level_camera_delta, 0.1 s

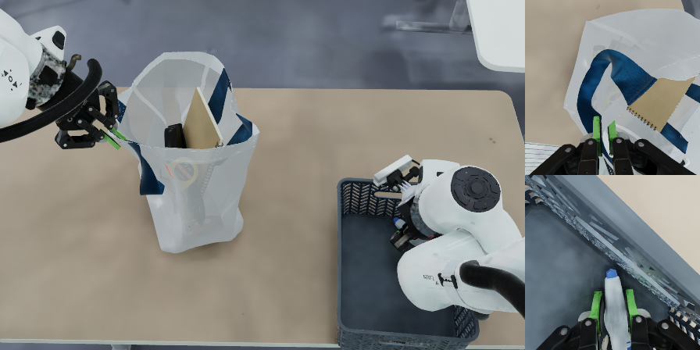R 283 1022 568, -6 93 35, 76 -19 62, 24. L -254 817 633, 43 90 9, 65 -38 66, 7. Camera 1045, 0 83 56, 100 0 0

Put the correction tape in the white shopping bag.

R500499500500500500477 L500500500500500500493
